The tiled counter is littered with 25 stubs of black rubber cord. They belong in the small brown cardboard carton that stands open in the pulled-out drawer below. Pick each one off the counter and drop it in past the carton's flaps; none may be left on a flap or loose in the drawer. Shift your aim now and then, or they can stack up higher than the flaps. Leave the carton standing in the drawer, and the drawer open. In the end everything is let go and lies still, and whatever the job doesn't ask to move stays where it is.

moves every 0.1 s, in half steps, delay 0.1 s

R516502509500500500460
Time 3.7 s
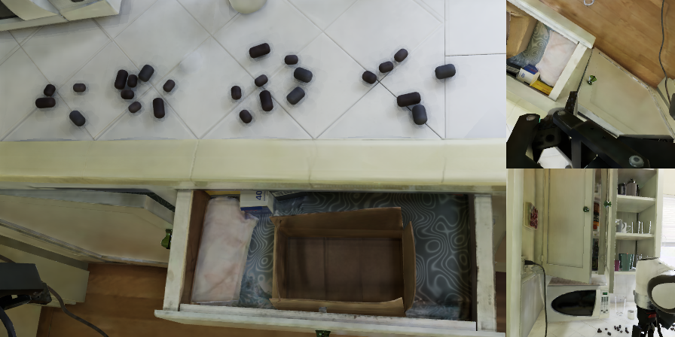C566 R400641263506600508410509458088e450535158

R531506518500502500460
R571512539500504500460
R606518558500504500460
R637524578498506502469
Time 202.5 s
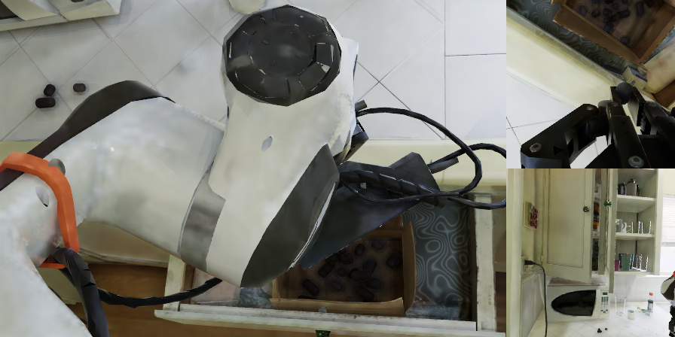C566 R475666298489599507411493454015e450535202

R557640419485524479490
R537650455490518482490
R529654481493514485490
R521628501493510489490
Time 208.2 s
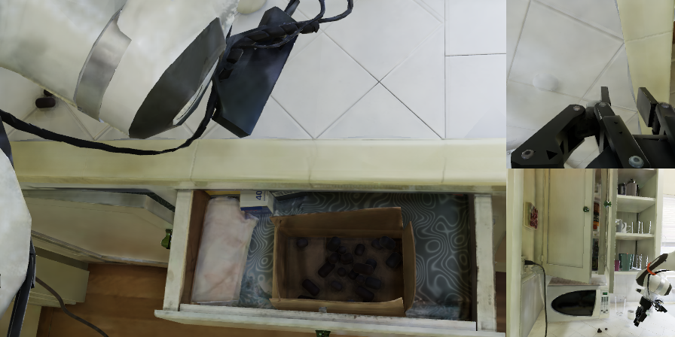C566 R429659328456590506464488407033e442543221

R337530593521460522500
R340540590519466520500
R365556574514474515500
R387570563511482512500
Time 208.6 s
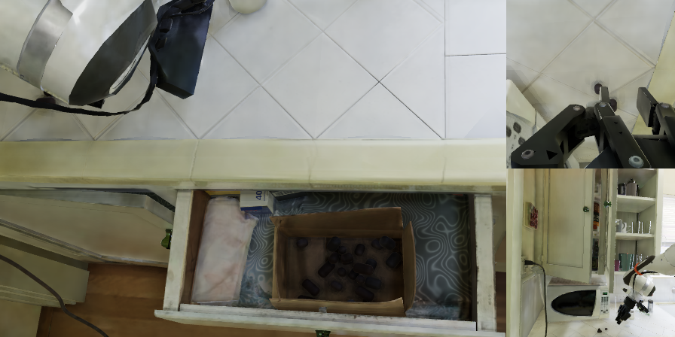C566 R404660338445583506485497401033e439548229

R422576546506492507500
R446576535
R465566525
R473554518
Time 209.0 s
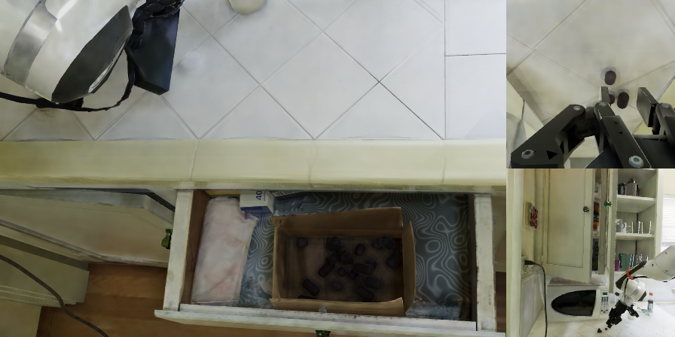C566 R392667342441581504491499400033e436554236

R481540517
R486530518
R488526517
R489524517
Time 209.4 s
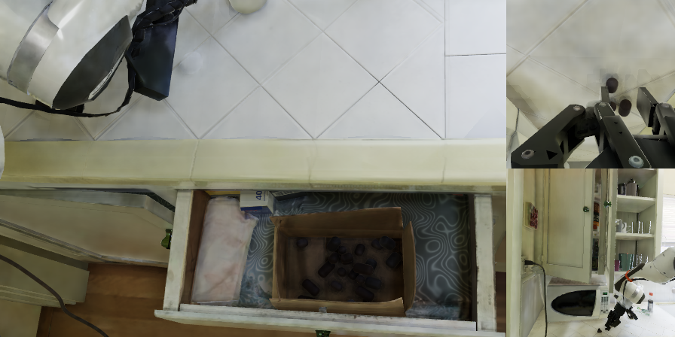C566 R391670342441581504491499400033e436556237

R489524517
R489524517
R489524515
R492520510
R495512507
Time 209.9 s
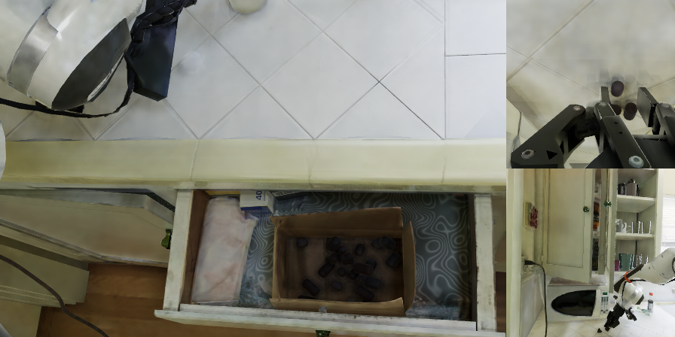C566 R390672343441581505490499400033e435557239

R499502504
hold
R504498499
R503498497
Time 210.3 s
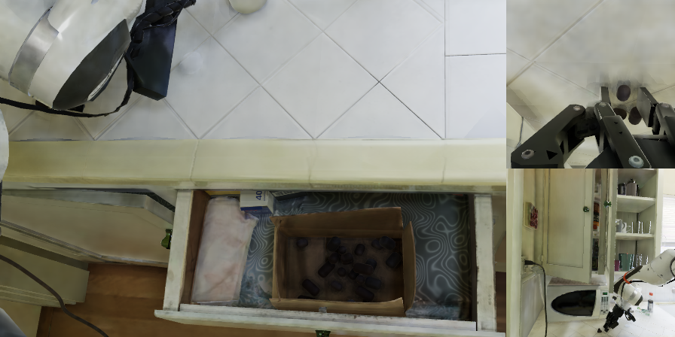C566 R389673344441581505490500400033e435558240

R503498497
R503498497
R503498497
R503498497
R503498497
R503498497
R502498498
R501498496
R501498496
R501498496
R501498496
R501498496
R501498496500498500467
R499498496500498500467
R499498496500498500471
R499498496500498500481
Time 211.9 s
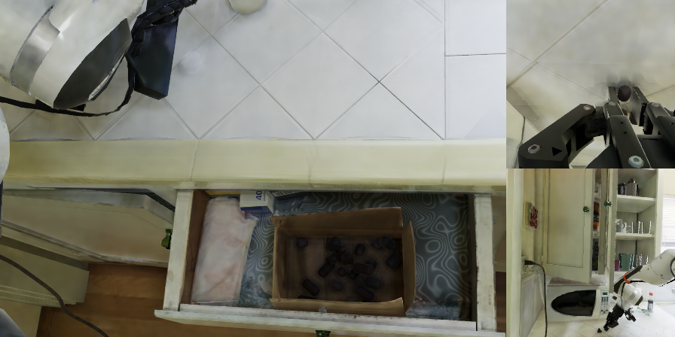C566 R389673345441581506490500401016e435558240

R505484495500498500488
R511470493500500500488
R550448485497502497488
R586432474493506495490
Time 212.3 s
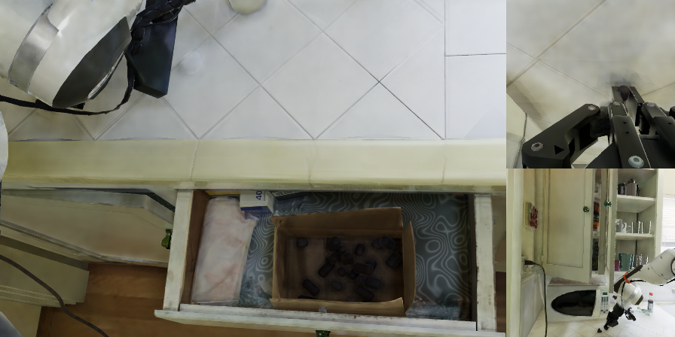C566 R390672345441581506490500401013e435557239

R632436451483518489490
R661446432476530483490
R673466413470540476490
R670482400465548473490
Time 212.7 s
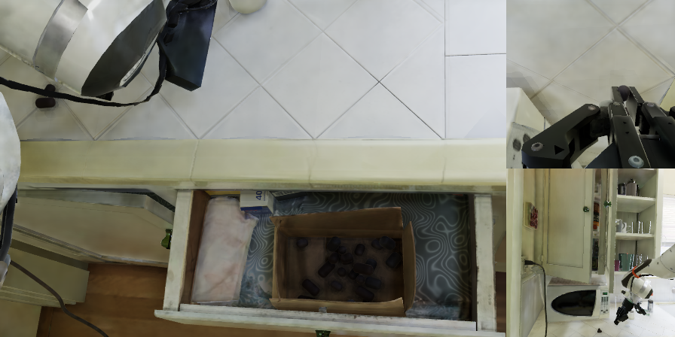C566 R410664341447584506482496402013e440551232

R661490387465556471490
R655494380464562469490
R645494371468566466490
R640494366473570463490
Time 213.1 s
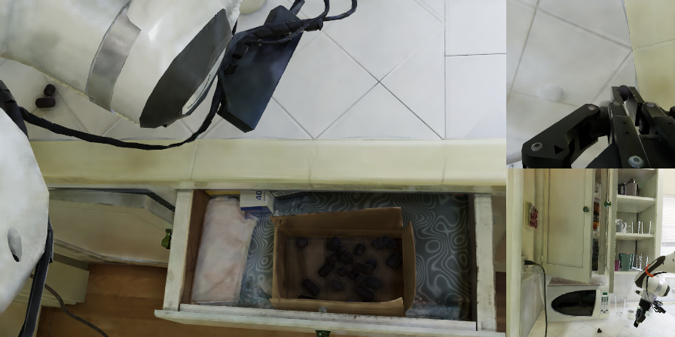C566 R436663326461592503456484412013e444543221

R623496355479570462490
R610498344483572463490
R594524345488568464490
R585550351492566467490
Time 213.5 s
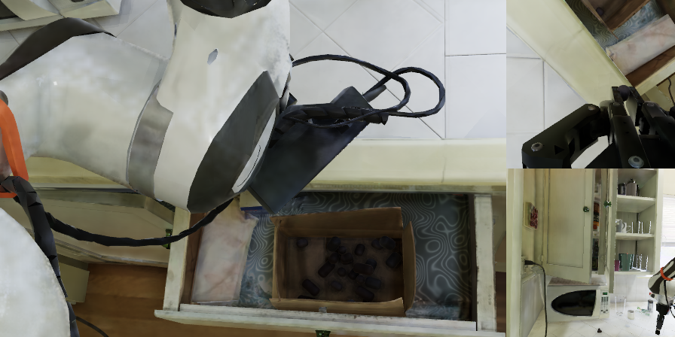C566 R457664305480598499427485434013e447537208

R565596381497560470490
R551634408500556471490
R533648447499542478490
R522650479500528484490
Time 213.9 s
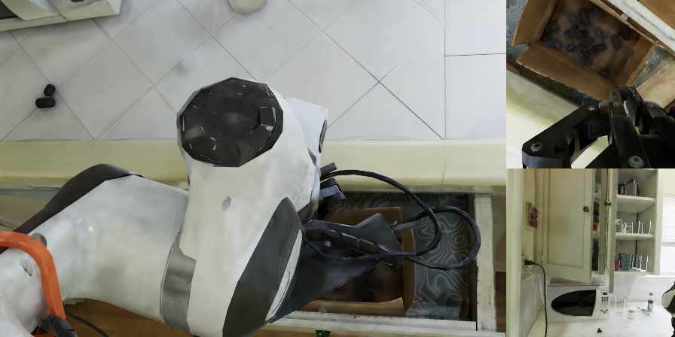C566 R467678285494600500410494457013e449535201

R515624505499518488490
R511600520500512492490
R510564524501508496490
R511534530503506497490
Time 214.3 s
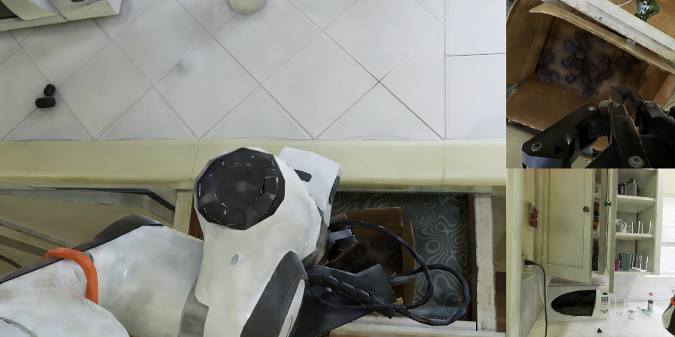C566 R468695280499600498406498465013e447539214

R511512530
R511502530
R508500527
R506502525
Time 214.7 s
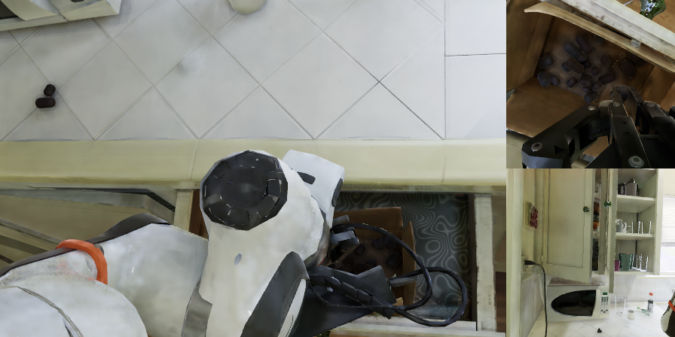C566 R469698281499600498406499466013e447541218

R505504521
R503506514
R504506507
R502506502
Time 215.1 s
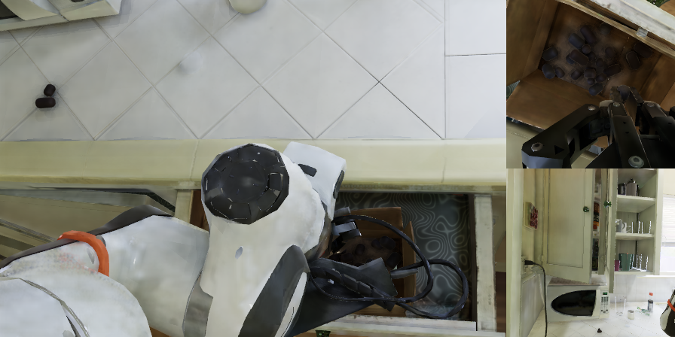C566 R469697284500600500406500467013e447541218

hold
hold
hold
hold
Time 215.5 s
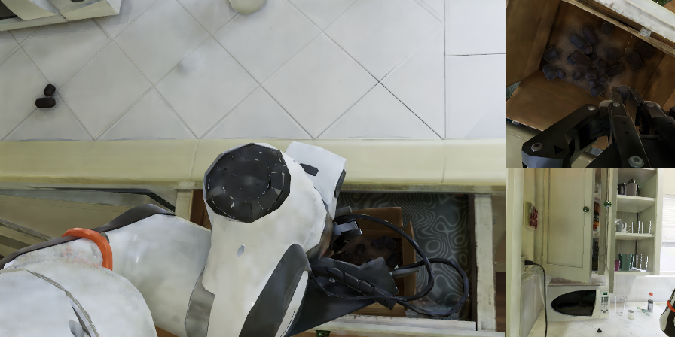C566 R470698284500600500406500467013e447542219

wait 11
R500496500500500500530
R500496498500500500530
R500478498500500500529
R499458496498500500525
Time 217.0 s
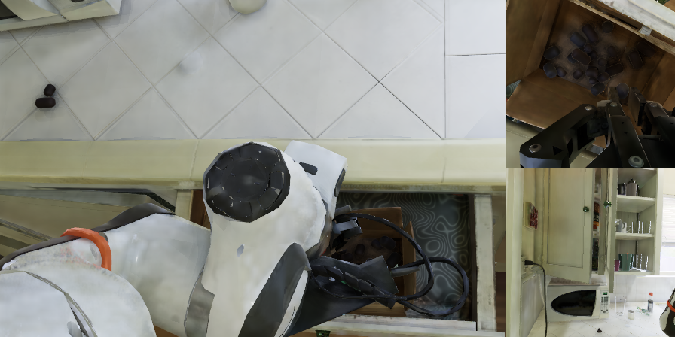C566 R470698284500600500406500467021e447541218

R496410499502504498516
R489366498505508497507
R462336515517520492500
R438320524527528492500
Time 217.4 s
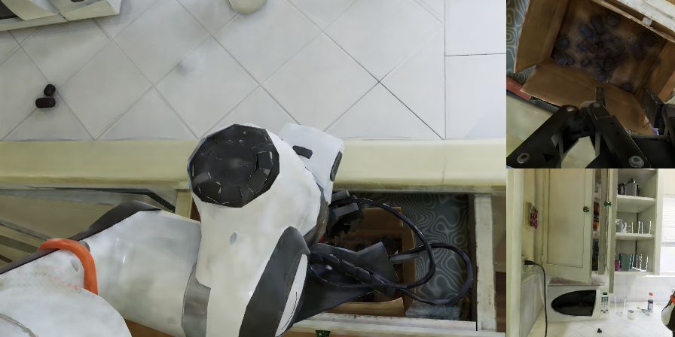C566 R470687288502600504406503467042e447538210

R400352547537538490500
R375388565541542491500
R355442584547546491500
R372484587543542492500
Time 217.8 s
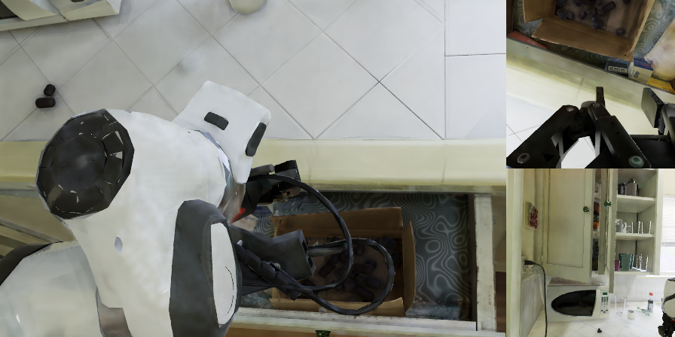C566 R457663298510597522402513484042e448532191

R395512577538538495500
R406522573534536498500
R412524571533532501500
R404522575535530502500
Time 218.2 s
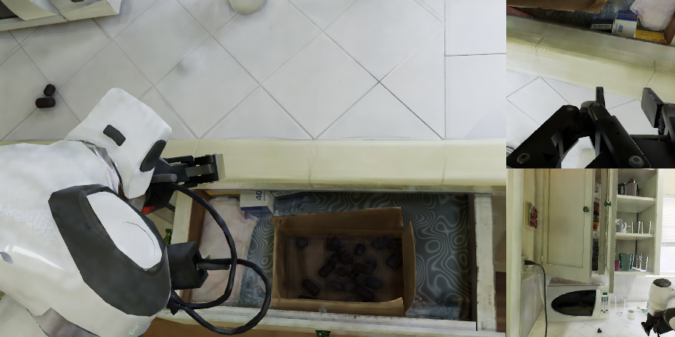C566 R441660306519590538402519503042e444533193

R410520572533526503500
R392520574538528504500
R413518561529524502500
R382516568537528502500
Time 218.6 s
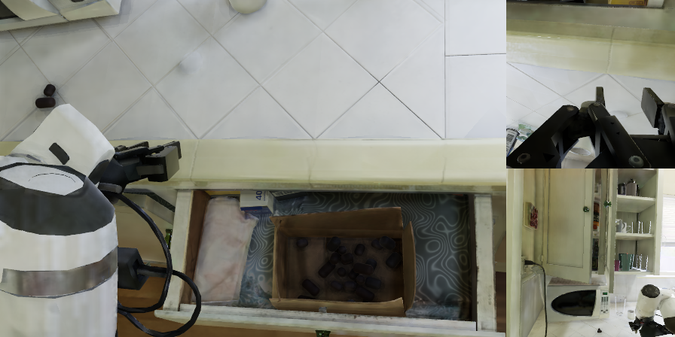C566 R427661314523583551403516517042e441534200

R354514570542528503500
R324512575546528504500
R306516575536520504500
R302522574526514504500
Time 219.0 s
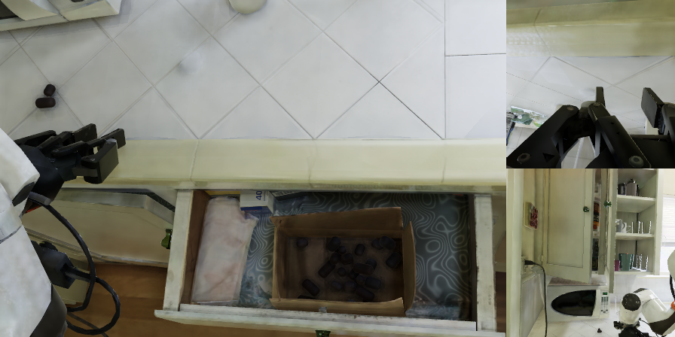C566 R407660321530572562406511532042e435537208

R325534579515510503500
R350546581507508503500
R403558578502508502500
R443564573500506502500
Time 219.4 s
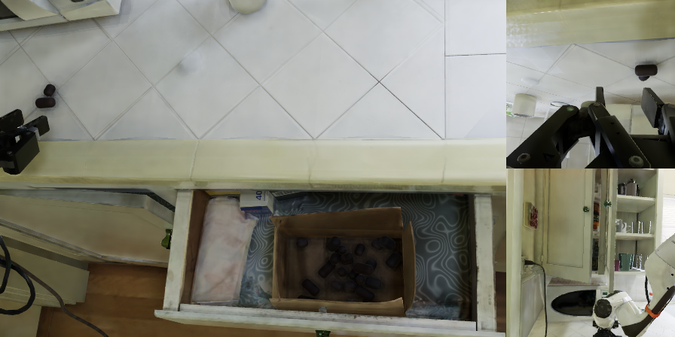C566 R382660329530567568407507535042e426543218

R473554553
R488540536
R493526522
R495516513
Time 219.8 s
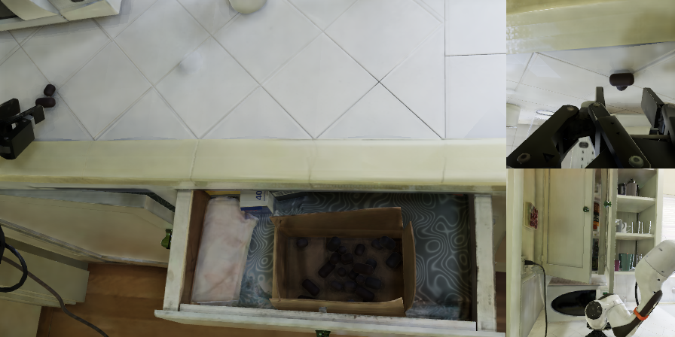C566 R377666335530568567407506536042e423549226

R496514511
R495514507
R495512505
R495508503
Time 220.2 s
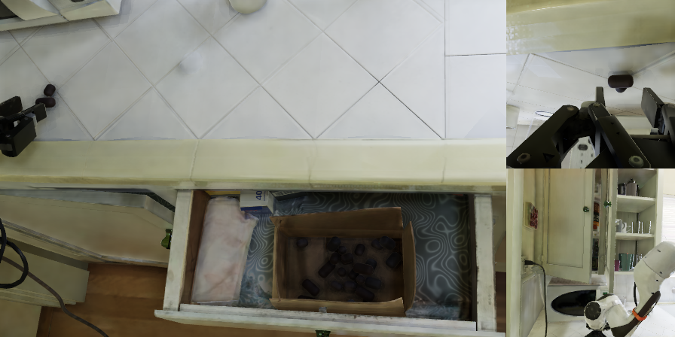C566 R377667336531568566407506537042e422550227

R497502503
hold
R500496500
R502496500
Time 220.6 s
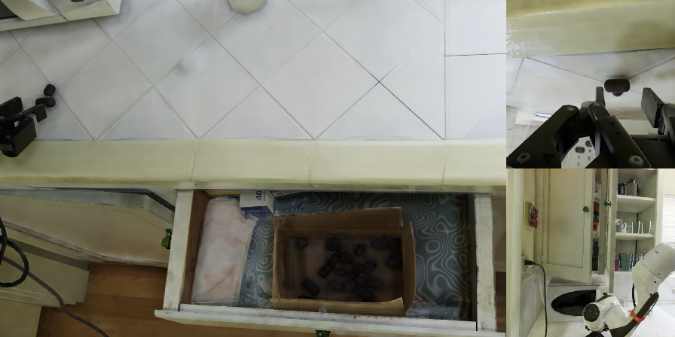C566 R376668337532567567407507537042e422551228

R502496498
R502498498
R502498498
R502498498
R502498498
R502498498
R502498498
R502498498
R502498498
R502498498
R502498498
R502498498
R502498498
R507504503490486502500
R512512508483470506500
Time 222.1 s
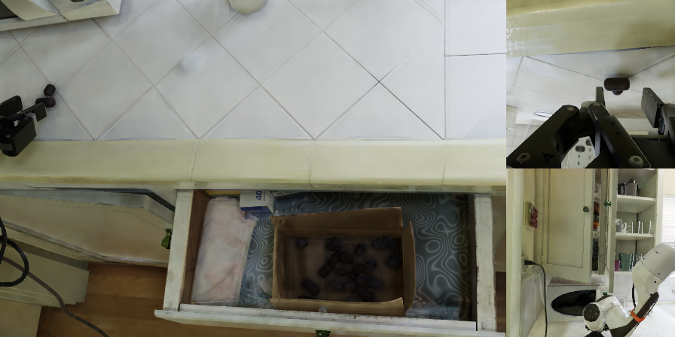C566 R376668337531567567407506537042e422551228

R513518513481466506500
R519522518483470506500
R512520518486478503500
R501520512490486502500
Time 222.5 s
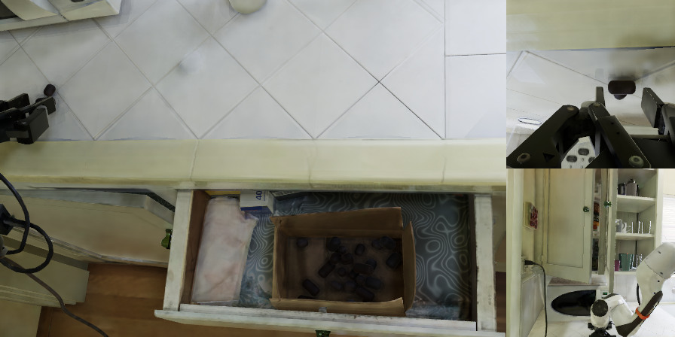C566 R379670339522572566404506526042e425551229

R491518506494490501500
R489518505494492501500
R489516505496492501500
R489516505496492501500
R489516505496492501500
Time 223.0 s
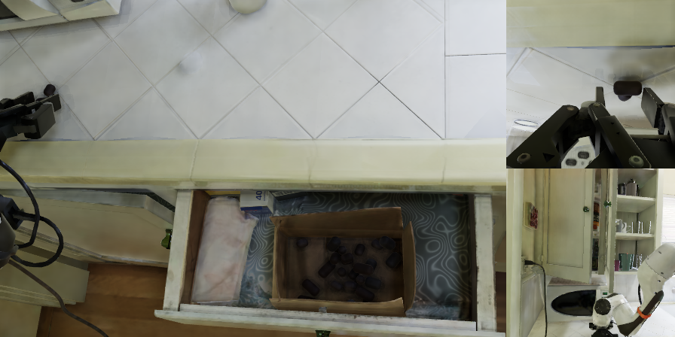C566 R380670340520573565403506523042e426551230

R489516505494494501500
R493514506496494501500
R495508507
R498504509
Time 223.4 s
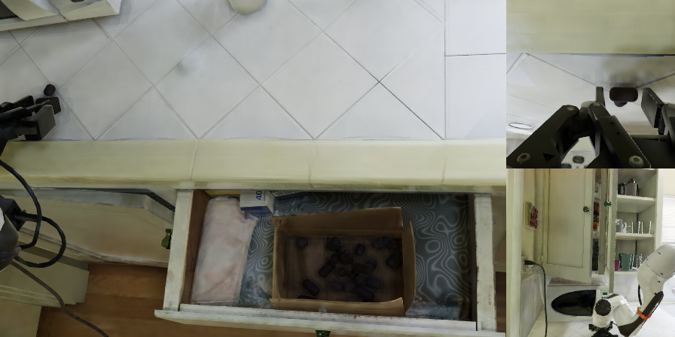C566 R379672340518574565402506521042e426551230

R498500509
R497498505
hold
hold
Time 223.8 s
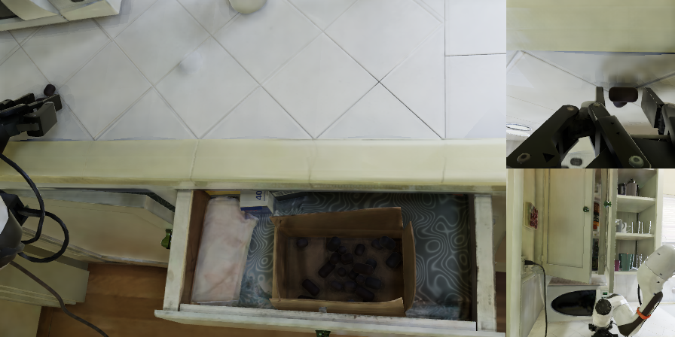C566 R379672341518574565402506520042e426552231

hold
hold
R500500498500502500460
R500500498500502500460
R502500498500502500462
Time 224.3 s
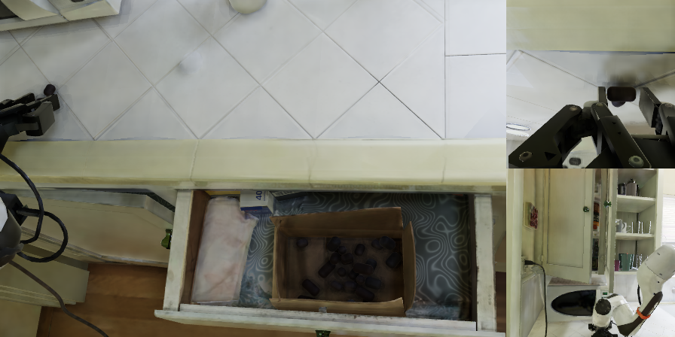C566 R378672341517574565402506520033e426552231

R502498500500502500472
R501488494500502500473
R499476488500502500473
R518466469500502500473
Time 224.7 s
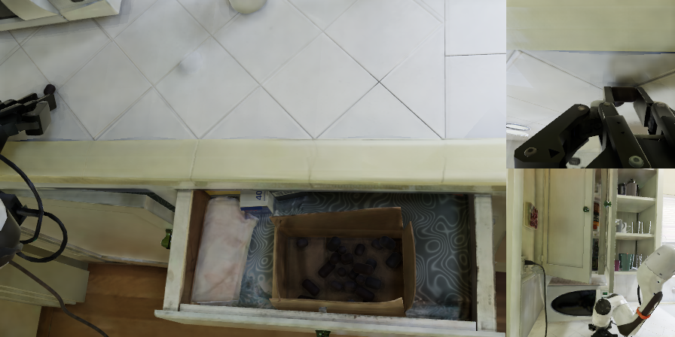C566 R378672341517574565402506520027e426552231

R540458452
R592460436
R637464426
R673468422494500501490
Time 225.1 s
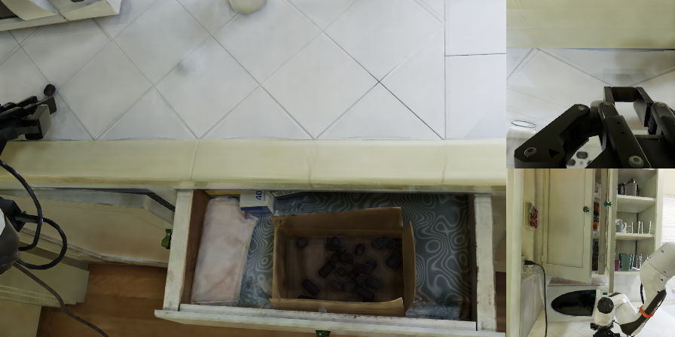C566 R382669337518574564402506520027e429549227

R690472418489502505490
R694476415481502506490
R687476412475500508490
R680478408469500509490
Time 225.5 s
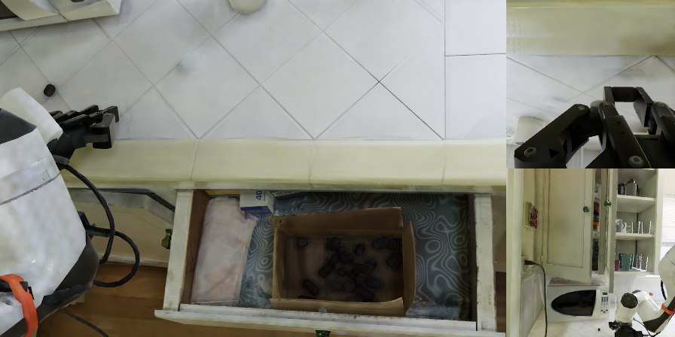C566 R409668330517579559402506520027e437542218

R658478411469500509490
R618480424477498507490
R598482424479498507490
R574484430483498506490
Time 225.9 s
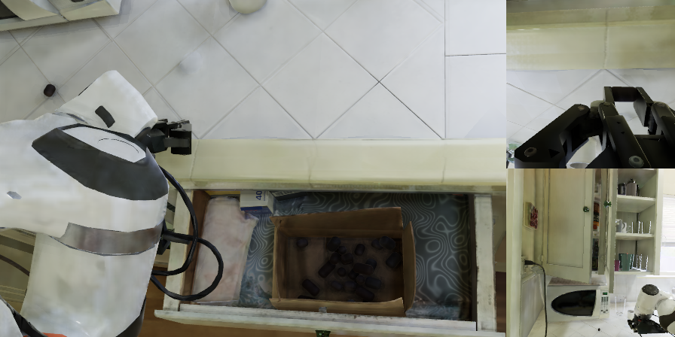C566 R433666321513588546402504520027e444537210

R582486428481498504490
R575486432482498504490
R598486416477498505490
R577488425481498504490
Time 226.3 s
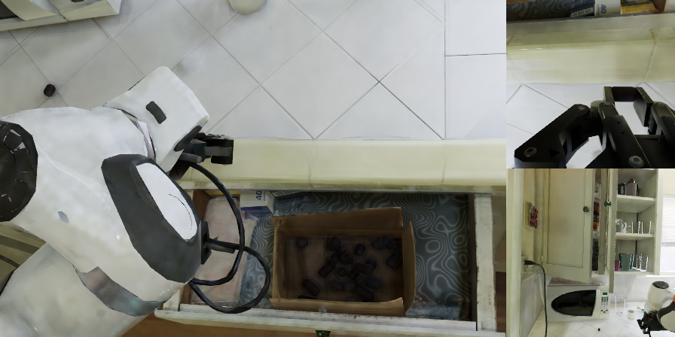C566 R444666314510592537402503519027e445535203

R596486406473498506490
R608490387469498507490
R624492369463500508490
R620522370463500510490
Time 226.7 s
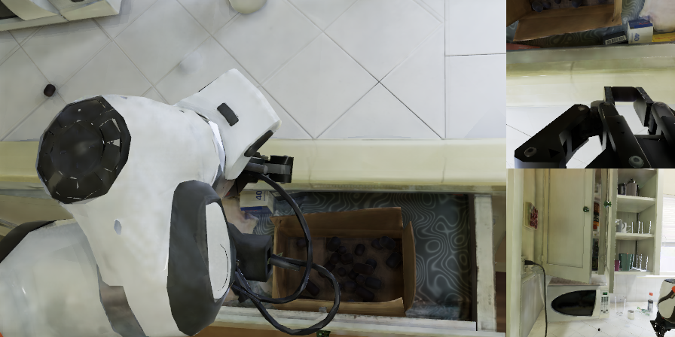C566 R460666304507597525402503519027e446534197

R611552374464500512490
R582600399468500511490
R558638421470500511490
R530652452477500507490
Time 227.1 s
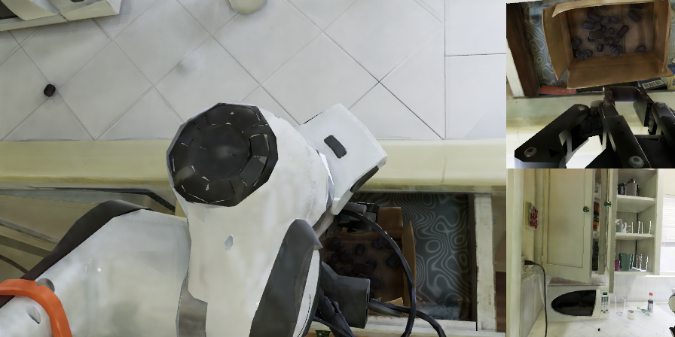C566 R478673288503600508402501518027e449534197

R517654476485500506490
R511624495492500502490
R509594504
R506554509
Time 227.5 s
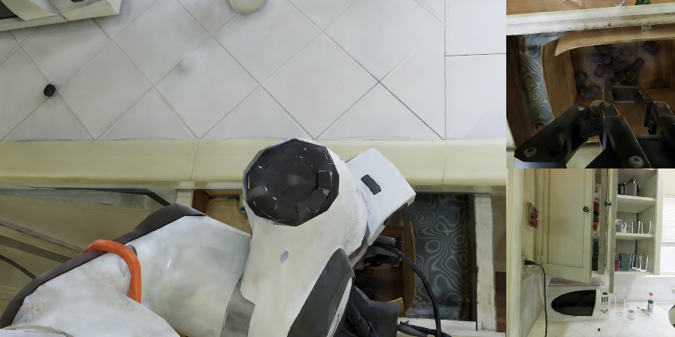C566 R480693282500600500402500518027e452539213

R506524509
R506506507
R505496505
R504496501
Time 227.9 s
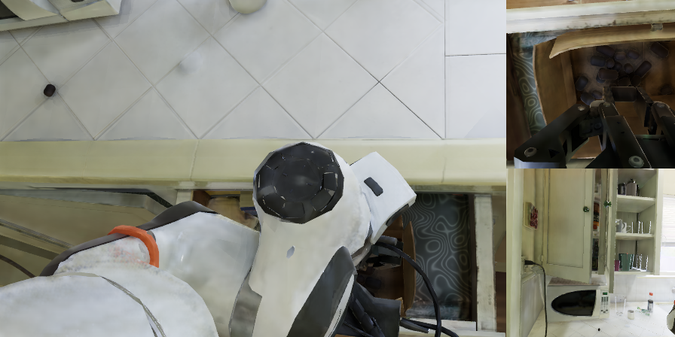C566 R480698283500600499402500517027e452542219

hold
hold
hold
hold
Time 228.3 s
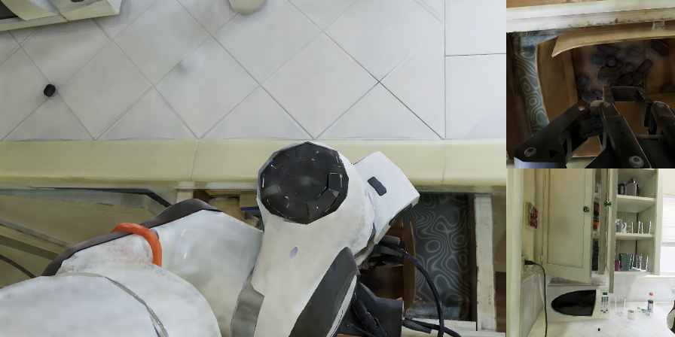C566 R481698283500600500402500518027e453542219

hold
hold
R498498498500500500514
R498496498500500500507
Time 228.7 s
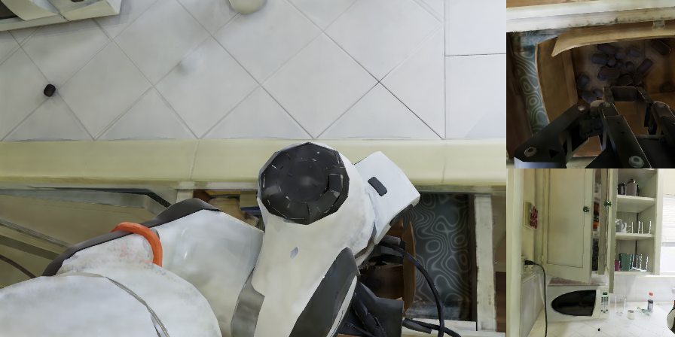C566 R481698283500600500402500518027e453542219

R498476498500500500507
R498456498
R494406501503502497500
R489364498505502497500
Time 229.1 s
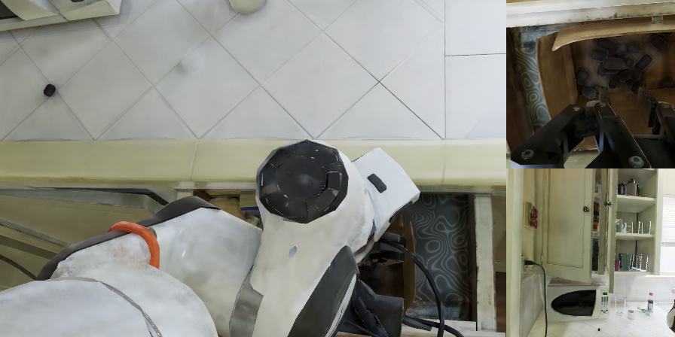C566 R481696284500600501402500518034e452541216

R466334512513508493500
R440318524521514491500
R402350549530518487500
R374388570536520486500
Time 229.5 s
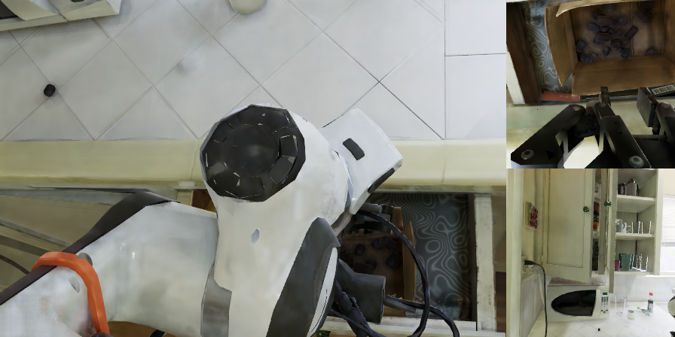C566 R478674291505599511402502520034e450535201

R359444583538520485500
R393484563528516489500
R410510564525516492500
R440520553521514495500
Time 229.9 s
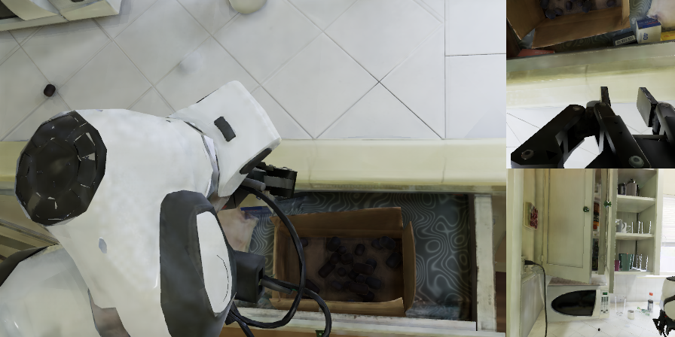C566 R459661303513595528404505527034e446533192

R438520561523514493500
R436520562521514495500
R422518571523514495500
R426516570524514497500
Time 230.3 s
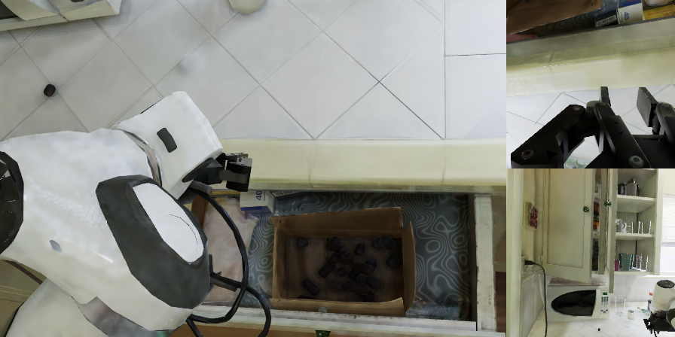C566 R449662309519590539405506532034e445533197

R405518579528514496500
R422518565522512497500
R395518577527514494500
R369516583531514491500
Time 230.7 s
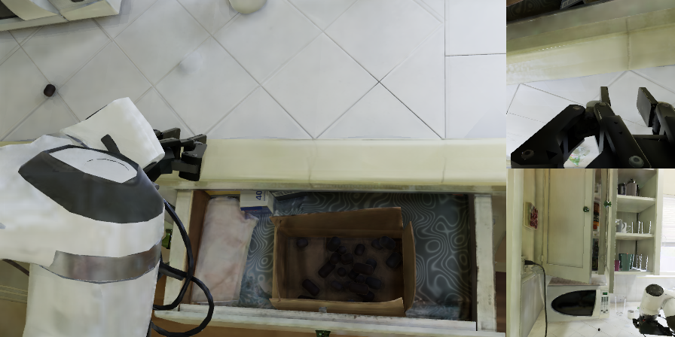C566 R436663317521585549407503536034e443535204

R340514592535514490500
R321516596527512494500
R315520598518508498500
R321522598510506500500
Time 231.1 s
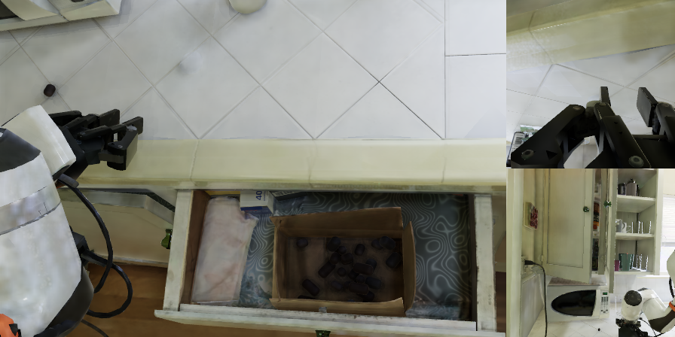C566 R413663326527577558409501540034e437539213

R329528596504506501500
R352534589502506500500
R373538580
R418546570
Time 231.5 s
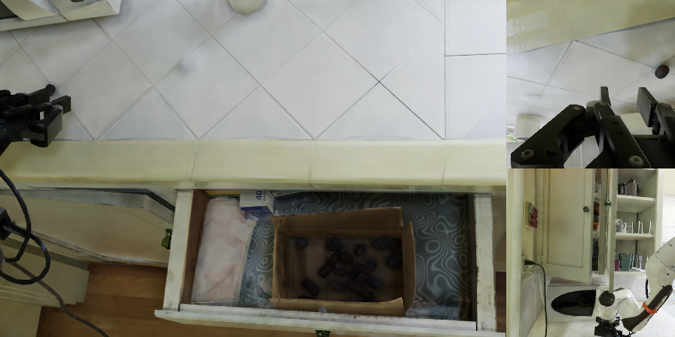C566 R387664337526575561409499542034e430546224

R452552560
R484550547
R502546536501504496500
R506532525501502494500
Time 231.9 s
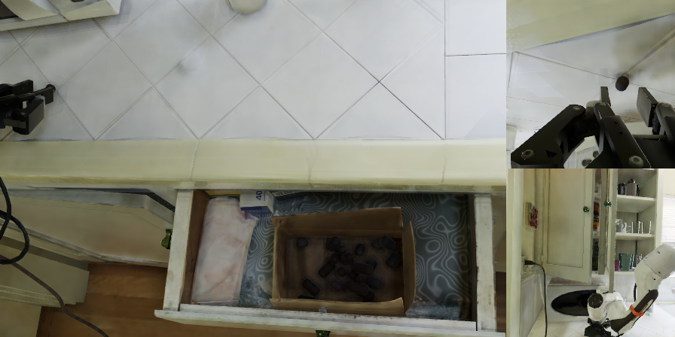C566 R379669343526576560409498542034e426553232

R504520519503502493500
R502512516503500493500
R501508514503500493500
R501508514503500493500
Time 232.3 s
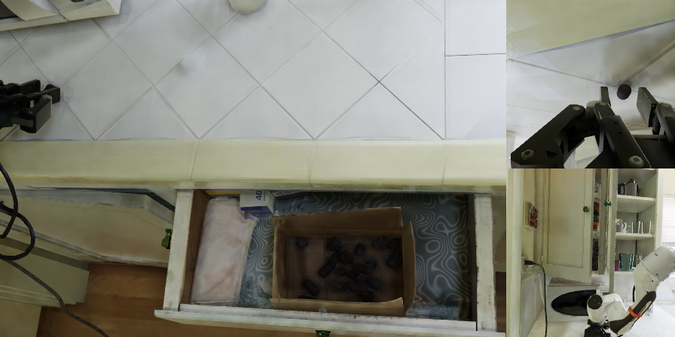C566 R380671344527576559410498543034e426555234

R501508514503500493500
R501508512503500495500
R498506509
R499504504
